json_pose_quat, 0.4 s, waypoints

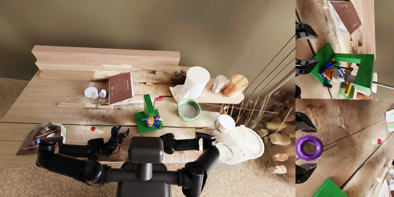R 276 50 26, 29 64 -71, 91 -41 0, 74. L 352 160 171, 84 -34 -41, -38 -93 0, 47. Camera -110 -7 1276, 56 0 -83, 4 -100 2
{"right": {"position": [0.276, 0.050, 0.026], "rotation": [0.209, -0.776, -0.503, -0.319], "gripper": 0.074}, "left": {"position": [0.352, 0.160, 0.171], "rotation": [0.104, 0.826, -0.160, 0.531], "gripper": 0.047}}

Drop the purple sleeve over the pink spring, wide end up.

{"right": {"position": [0.276, 0.047, 0.038], "rotation": [0.209, -0.777, -0.502, -0.318], "gripper": 0.042}, "left": {"gripper": 0.048}}
